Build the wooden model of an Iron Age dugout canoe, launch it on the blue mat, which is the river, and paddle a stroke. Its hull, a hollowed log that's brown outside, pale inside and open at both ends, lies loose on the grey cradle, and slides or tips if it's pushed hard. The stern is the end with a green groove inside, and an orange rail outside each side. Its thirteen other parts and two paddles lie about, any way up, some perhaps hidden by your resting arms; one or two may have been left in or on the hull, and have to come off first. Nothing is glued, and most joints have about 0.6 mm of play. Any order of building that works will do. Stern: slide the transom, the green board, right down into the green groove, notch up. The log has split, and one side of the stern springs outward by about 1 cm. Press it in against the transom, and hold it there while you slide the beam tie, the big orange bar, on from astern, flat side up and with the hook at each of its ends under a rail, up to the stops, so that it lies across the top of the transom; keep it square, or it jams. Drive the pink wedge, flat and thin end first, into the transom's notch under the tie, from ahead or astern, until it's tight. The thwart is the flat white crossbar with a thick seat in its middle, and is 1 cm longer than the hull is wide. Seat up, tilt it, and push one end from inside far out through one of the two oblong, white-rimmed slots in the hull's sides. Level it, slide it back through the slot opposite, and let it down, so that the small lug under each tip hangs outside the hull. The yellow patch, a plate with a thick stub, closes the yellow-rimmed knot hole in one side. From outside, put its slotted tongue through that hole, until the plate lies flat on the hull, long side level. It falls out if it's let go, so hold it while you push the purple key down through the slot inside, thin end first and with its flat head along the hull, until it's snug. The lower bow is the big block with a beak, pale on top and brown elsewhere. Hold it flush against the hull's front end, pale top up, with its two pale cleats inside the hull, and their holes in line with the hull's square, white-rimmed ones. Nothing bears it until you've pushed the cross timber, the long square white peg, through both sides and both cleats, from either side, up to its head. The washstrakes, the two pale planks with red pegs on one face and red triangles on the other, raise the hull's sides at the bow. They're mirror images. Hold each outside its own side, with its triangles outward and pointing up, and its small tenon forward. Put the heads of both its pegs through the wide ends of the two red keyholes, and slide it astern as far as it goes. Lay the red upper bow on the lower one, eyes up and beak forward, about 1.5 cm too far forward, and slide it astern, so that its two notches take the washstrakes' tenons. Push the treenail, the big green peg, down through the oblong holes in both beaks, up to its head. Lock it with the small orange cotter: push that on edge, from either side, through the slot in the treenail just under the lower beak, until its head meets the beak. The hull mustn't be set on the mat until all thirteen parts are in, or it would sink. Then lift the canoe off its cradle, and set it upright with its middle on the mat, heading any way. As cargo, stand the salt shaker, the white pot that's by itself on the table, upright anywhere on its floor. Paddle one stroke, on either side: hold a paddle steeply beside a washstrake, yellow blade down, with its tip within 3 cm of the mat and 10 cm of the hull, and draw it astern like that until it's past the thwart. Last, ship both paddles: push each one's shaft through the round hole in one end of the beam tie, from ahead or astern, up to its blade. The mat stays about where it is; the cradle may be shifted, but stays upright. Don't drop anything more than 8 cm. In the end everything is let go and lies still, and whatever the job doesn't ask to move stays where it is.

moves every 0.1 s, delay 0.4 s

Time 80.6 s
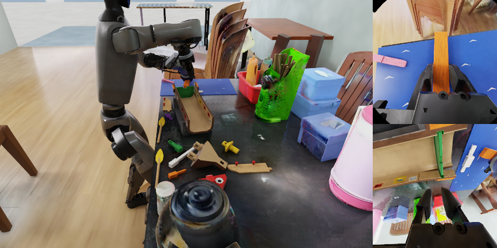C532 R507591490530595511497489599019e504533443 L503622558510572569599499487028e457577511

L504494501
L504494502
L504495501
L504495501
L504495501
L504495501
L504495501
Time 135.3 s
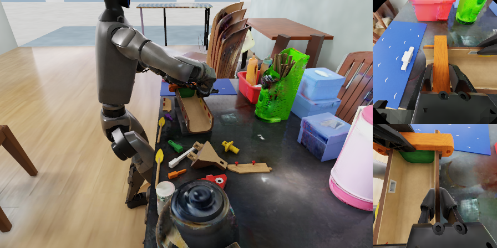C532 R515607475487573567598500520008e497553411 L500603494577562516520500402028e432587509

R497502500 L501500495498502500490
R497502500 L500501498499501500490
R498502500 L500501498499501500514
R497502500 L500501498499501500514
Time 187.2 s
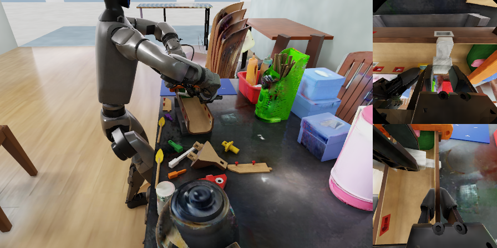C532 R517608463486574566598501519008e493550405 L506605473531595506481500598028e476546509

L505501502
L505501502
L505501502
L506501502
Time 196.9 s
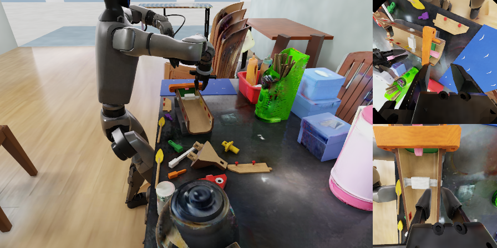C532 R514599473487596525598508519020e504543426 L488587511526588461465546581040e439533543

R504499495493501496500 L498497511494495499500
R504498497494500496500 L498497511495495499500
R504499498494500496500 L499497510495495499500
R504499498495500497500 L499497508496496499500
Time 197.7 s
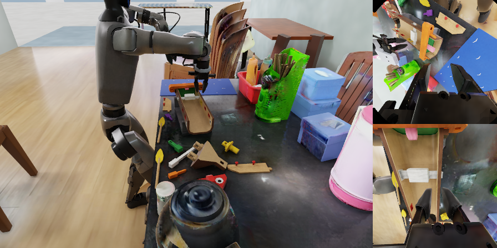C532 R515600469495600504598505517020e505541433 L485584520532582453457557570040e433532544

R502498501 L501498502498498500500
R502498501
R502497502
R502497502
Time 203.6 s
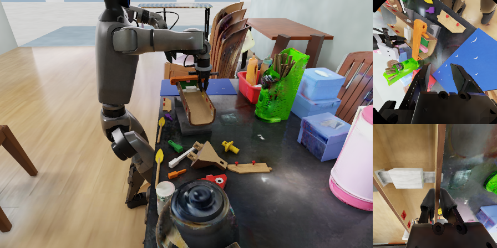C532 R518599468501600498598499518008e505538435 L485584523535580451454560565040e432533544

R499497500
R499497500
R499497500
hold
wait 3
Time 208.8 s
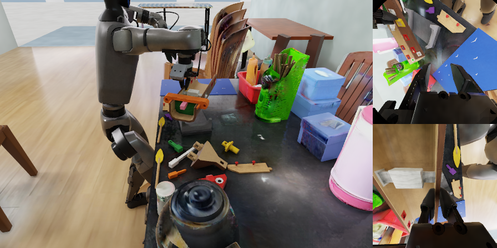C532 R499593460500600501404499527008e503535421 L485584523535580451454560565040e432533544

R496505493499485500493
R498504493500484499493
R499504494500483499493
R499505493499485499493
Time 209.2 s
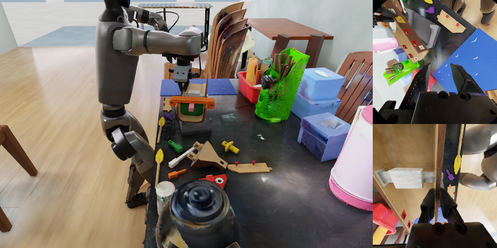C532 R498594458499600501400499508008e503538420 L485584523535580451454560565040e432533544

R502503495499491498493
R501503497499497499493
R500503498
R499503498
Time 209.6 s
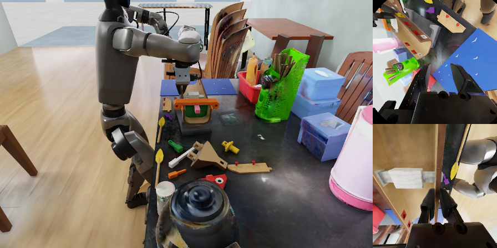C532 R496596456498600502401499488008e502541419 L485584523535580451454560565040e432533544

R498503498
R497503498
R497503498
R496503497
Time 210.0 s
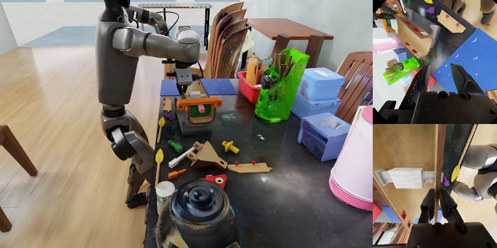C532 R497596456501600502401501483008e502541419 L485584523535580451454560565040e432533544

R497503497
R497503498
R497508497
R497513497
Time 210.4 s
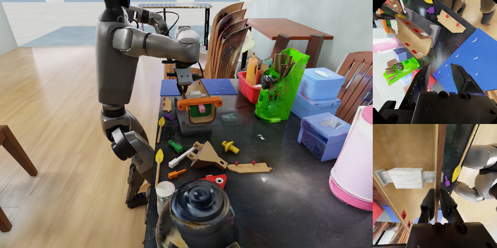C532 R497596456502600502401502483008e502541419 L485584523535580451454560565040e432533544

R497517497
R498517497499499501493e500500499
R497517497e500497500
R497518496
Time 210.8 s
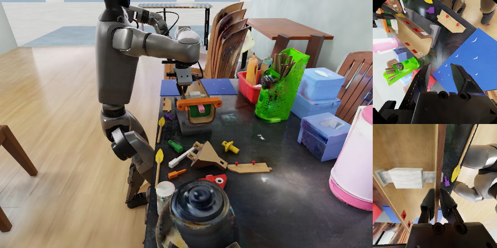C532 R497596456501600502401501483008e502541419 L485584523535580451454560565040e432533544

R496519495498499502493
R498516496
R497513497
R497510497e501495503
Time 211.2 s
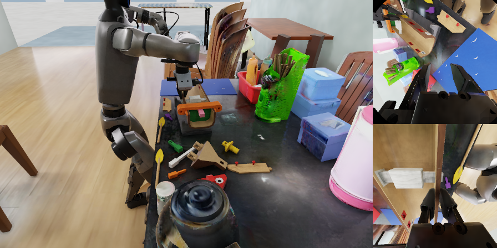C532 R497601456501600502401501483008e502542418 L485584523535580451454560565040e432533544

R497509497e501492503
R496509496
R493510494498500504493
R493510494498500504493
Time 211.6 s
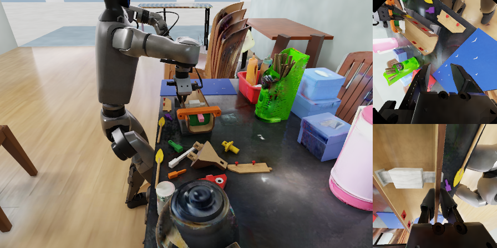C532 R497605455500600502402501482008e502543418 L485584523535580451454560565040e432533544

R493511494497500504493
R493511494497500503493e501499503
R493512494497500503493e501499504
R493511493497501503492
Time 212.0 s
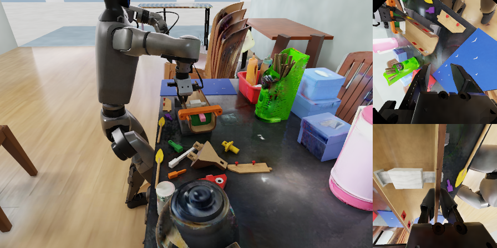C532 R498605456502600503402503481009e502540419 L485584523535580451454560565040e432533544

R494510494498501503492
R494508494497501503492
R494507494497500503491
R495507494497500503491
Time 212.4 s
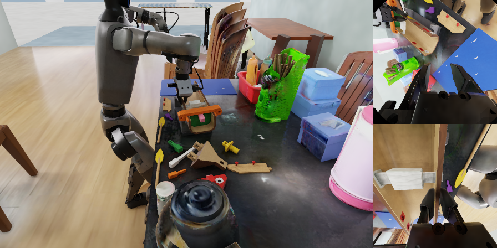C532 R497607456501600502402502481010e503539420 L485584523535580451454560565040e432533544

R495507494498500502491
R495507494498500502491
R495507494498500502491
R495502495498501502491
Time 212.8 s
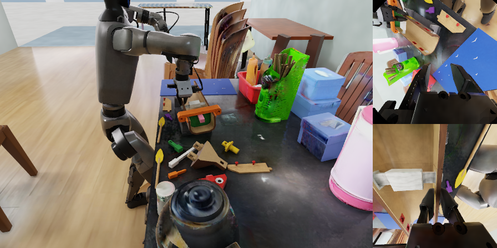C532 R497607456501600502402502481011e503539420 L485584523535580451454560565040e432533544

R496498495
R497495496499502502491
R498492497
R494498496499501502493
R493503497499501501493
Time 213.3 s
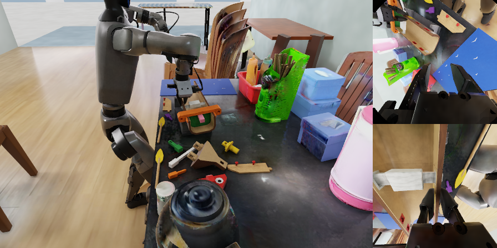C532 R497607456501600502402502481010e503539420 L485584523535580451454560565040e432533544

R493505497499500501493
R494504497
R495503498
R495503498
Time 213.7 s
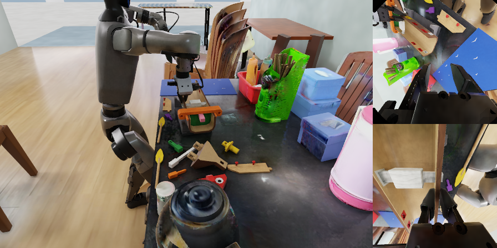C532 R497605456502600503401502483008e502537419 L485584523535580451454560565040e432533544

R495503498
R495503497
R495503497
R495503497
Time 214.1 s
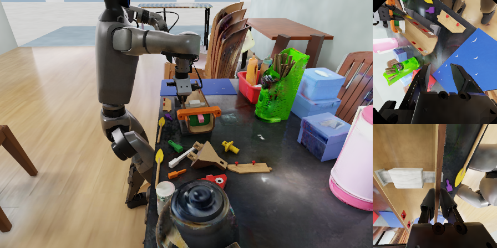C532 R497605455502600503401503483008e502538419 L485584523535580451454560565040e432533544

R496503497
R496503497
R495503496498499503493
R495504495497498503493
R495506495497498503493
R498507496497499501493
R497508496
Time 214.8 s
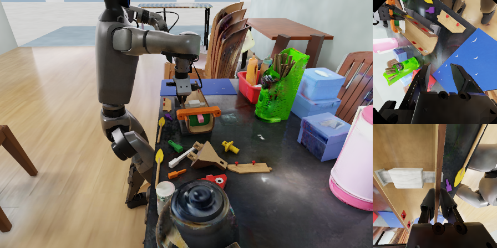C532 R496605455502600503401502483008e502538420 L485584523535580451454560565040e432533544

R497508496
R497508496
R497508497
R497509497
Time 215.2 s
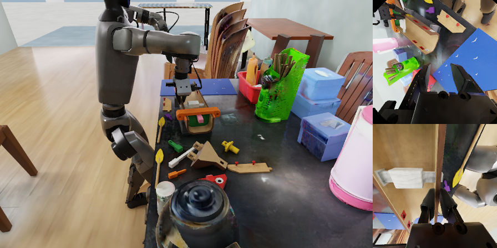C532 R496606455500600501402500481008e503538420 L485584523535580451454560565040e432533544

R496509496e501499502
R496507496e501498502
R495506496
R495505496
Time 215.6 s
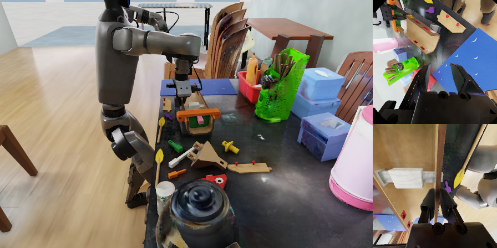C532 R496607455500600501402501482008e503539420 L485584523535580451454560565040e432533544

R496504496
R495503496
R495504496
R496504496
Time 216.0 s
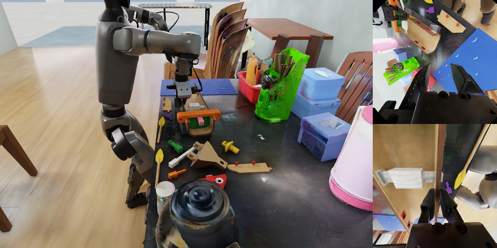C532 R496608455501600501402501481008e503538421 L485584523535580451454560565040e432533544

R496504496
R496504496
R495503496
R495503496
R495504496
R496504496
R496504496
R495504496
R495503496
R495503496
R496504496
R496504496
R496504496
R495503496
R495503496
R495503496
R496503496
R496503497
R496503496499500502514
R496503496499500502512
R496503497499500502509
R496504496
R496504496
R496503496
R496495496
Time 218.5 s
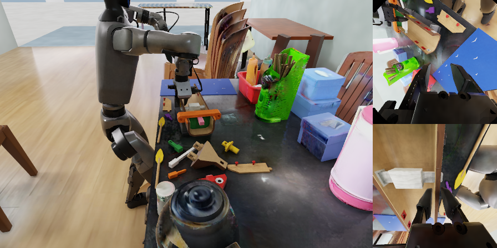C532 R496608455501600501402501482018e503538421 L485584523535580451454560565040e432533544

R496486496
R496479496
R493478496498500503500
R498482490498508503500
R503485484498516503500
R505489480499522503513
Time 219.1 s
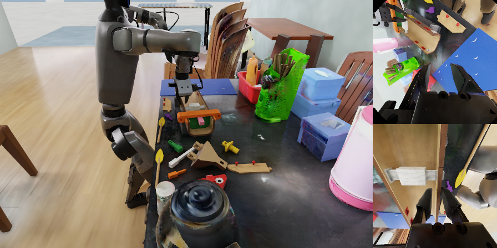C532 R497605455502600502402503482019e502536420 L485584523535580451454560565040e432533544

R505491481499523502513
R503493482499523503508
R502494482499523503500
R501496481499524503500
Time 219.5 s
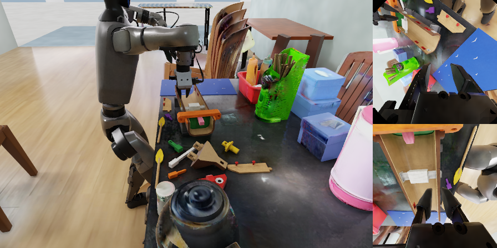C532 R499597452502600501400502493021e500531417 L485584523535580451454560565040e432533544

R499497480499524503500
R498498481499524503500
R498499481499524503500
R498500482499524504500
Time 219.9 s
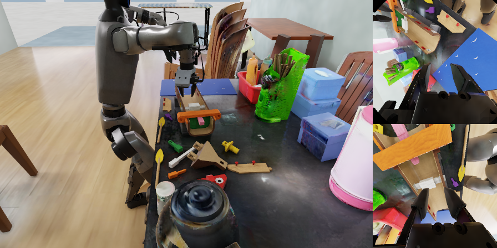C532 R502594447504600501402503520031e496529411 L485584523535580451454560565040e432533544

R498501482500524504500
R498502482500524503500
R498502481500524503500
R497503481500524503500
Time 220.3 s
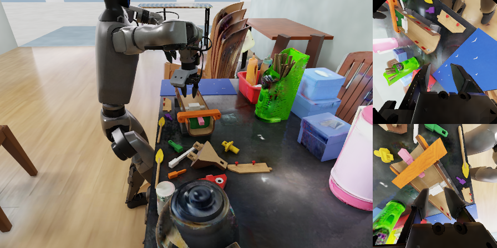C532 R504592440504600500412504547031e492528405 L485584523535580451454560565040e432533544

R498504481500524503500
R497505481500524503500
R497506481500524503500
R497507481501524503500
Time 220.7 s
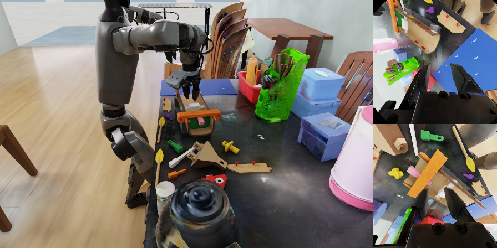C532 R505591434505600499428504570031e487527401 L485584523535580451454560565040e432533544

R497508480501524503500
R497510479500524503500
R497511479500524504500
R498512479500525504500
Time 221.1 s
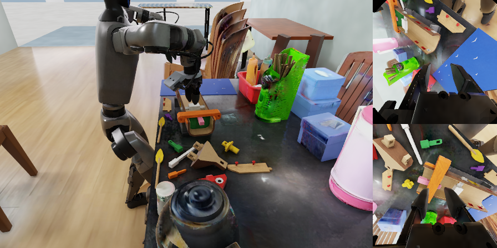C532 R506591428505600499450504587031e482528397 L485584523535580451454560565040e432533544

R498513478501525503500
R498516477501525502500
R498518476501524502500
R498522474500524503500
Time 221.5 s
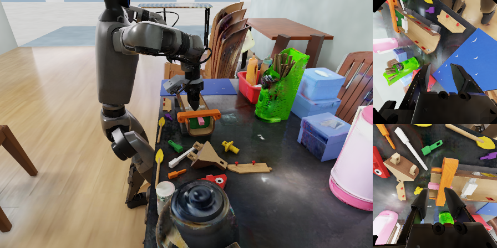C532 R507593421505600498476503597031e478528395 L485584523535580451454560565040e432533544

R498523474500523503500
R497518480500517503500
R497517485500513502500
R497516487500510502500
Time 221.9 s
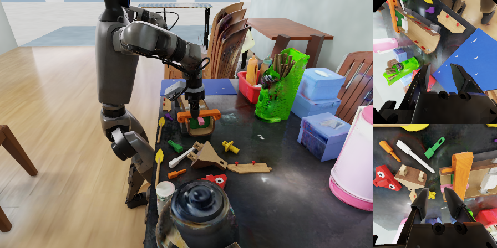C532 R508598414504600498503502600031e475528394 L485584523535580451454560565040e432533544

R496517487500509503500
R495514488500508503500
R495513489500507503500
R494511490500506503500
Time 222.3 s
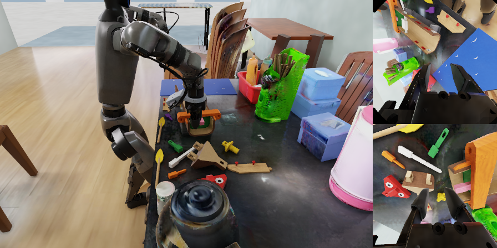C532 R509603408504600498522501598031e476528394 L485584523535580451454560565040e432533544

R494511491499505503500
R494511491499505503500
R494511491499505503500
R493508492499504503500
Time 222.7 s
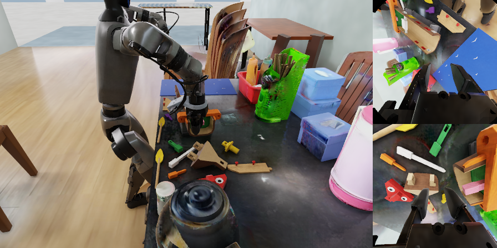C532 R510606405504600498529500596031e478529395 L485584523535580451454560565040e432533544

R493506494499503503500
R493505495500502503500
R492505495500502503500
R492505495499502503500
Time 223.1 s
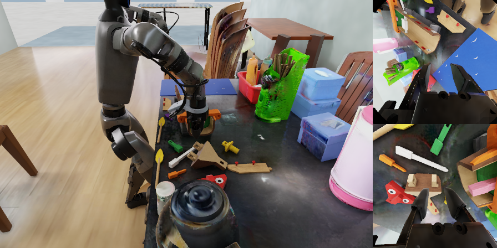C532 R510608404504600498533501594031e479529395 L485584523535580451454560565040e432533544

R491504496499501503500
R491504496499501503500
R491504496499501503500
R492504495499501503500
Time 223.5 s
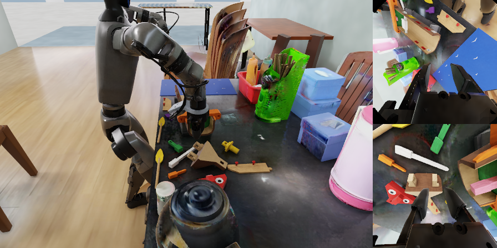C532 R511609403504600499534500594031e479529395 L485584523535580451454560565040e432533544

R492504495499501503500
R492504494499502503500
R493504494498502503500
R493504494498502503500
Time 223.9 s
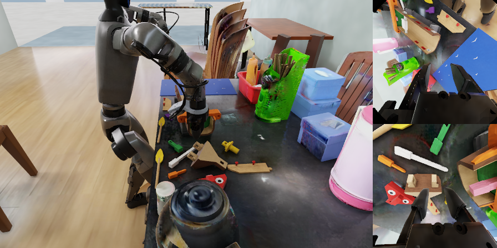C532 R511609404504600499534500594031e479529395 L485584523535580451454560565040e432533544

R492504495499502503500
R492504495499501503500
R492504495499501503500
R492504495499501503500
R493504495499501503500
R493504495499501503500
R493504495499501503500
R492504496499501503500
R492504496499501503500
R494503497
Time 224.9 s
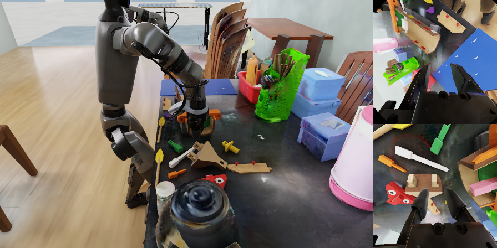C532 R511609404504600498534500594031e479529395 L485584523535580451454560565040e432533544

R494503497
R494503497
R494511497
R494518497
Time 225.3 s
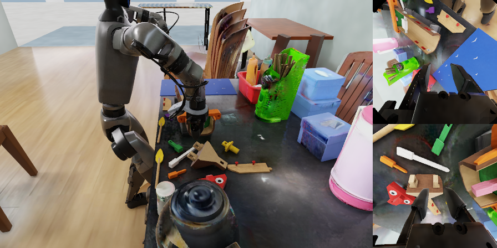C532 R510609403503600498534501594031e480530395 L485584523535580451454560565040e432533544

R495517496
R496514494
R495513494
R495514495
R495512495
R495509495
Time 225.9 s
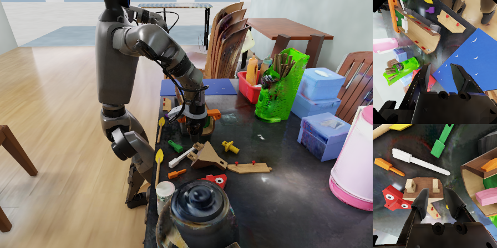C532 R510613404502600499534500594031e482531396 L485584523535580451454560565040e432533544

R495508495
R495509495
R494508495
R494507495
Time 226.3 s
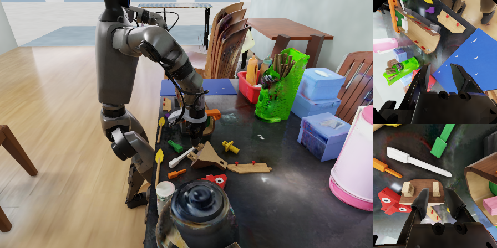C532 R510617404503600499534500594031e484532397 L485584523535580451454560565040e432533544

R494506495
R494505495
R494504495
R494503495
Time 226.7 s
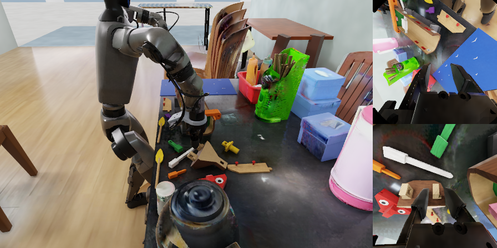C532 R510619404503600499534500594031e486533398 L485584523535580451454560565040e432533544

R494503495
R494503495499501502470
R494503496499501502470
R493503496499501502482
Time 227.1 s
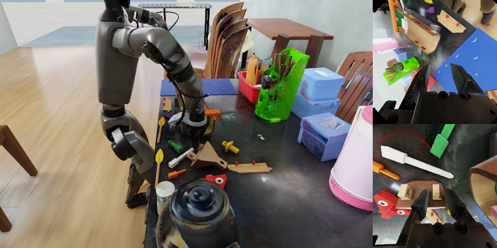C532 R510619404503600499534500594031e486534398 L485584523535580451454560565040e432533544

R493503496499501502490
R493503496500501502490
R493503496500501502490
R493503496
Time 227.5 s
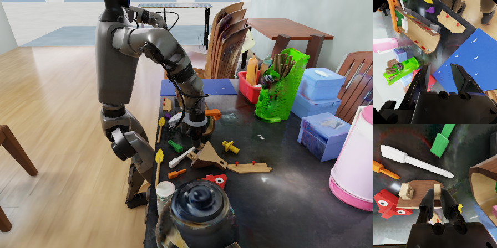C532 R510619403503600499534500594012e486534398 L485584523535580451454560565040e432533544

R493503496
R493503496
R493503496
R493503496
R493503496
R493503496
R493503496
R493491496
R493478496
R493467502499496502490
R492464508498491502490
R491463512499488502490
